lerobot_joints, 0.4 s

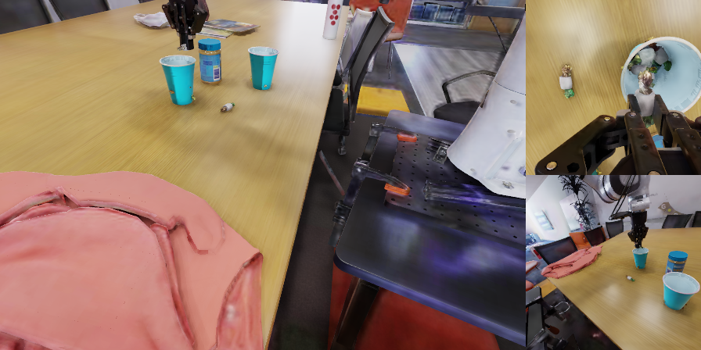R joints 9 46 -22 -82 20 125 78, 719 -97 165, 0 2 -100, 99 -14 0, 18. Camera 189 584 378, 31 -74 -60, -90 -43 5
{"j1.pos": 8.6, "j2.pos": 45.5, "j3.pos": -21.8, "j4.pos": -82.3, "j5.pos": 20.0, "j6.pos": 125.0, "j7.pos": 78.2, "grip.pos": 21}

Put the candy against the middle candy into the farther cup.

{"j1.pos": 7.8, "j2.pos": 52.0, "j3.pos": -21.6, "j4.pos": -73.0, "j5.pos": 19.4, "j6.pos": 122.3, "j7.pos": 80.7, "grip.pos": 0}
